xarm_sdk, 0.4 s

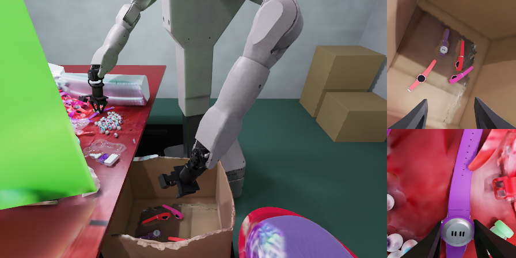R 554 -82 22, 17 13 -98, 64 -77 1, 34. L 260 593 -7, 41 -24 -88, 12 -94 31, 49. Base. Camera 359 1115 633, -25 -79 -56, -95 31 0
right.set_servo_cartesian([553.9, -82.3, 22.1, 179.7, -12.1, 39.8])
right.set_gripper_position(317)
left.set_servo_cartesian([259.6, 593.4, -6.6, 160.6, -20.9, 14.2])
left.set_gripper_position(463)
base.move(0.0, 0.0, 0.0)

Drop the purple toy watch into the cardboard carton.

right.set_servo_cartesian([551.2, -79.2, 27.8, 180.1, -12.2, 39.5])
right.set_gripper_position(0)
left.set_servo_cartesian([259.7, 593.4, -6.6, 160.6, -21.0, 14.3])
left.set_gripper_position(478)
base.move(-0.1, 0.1, 0.0)
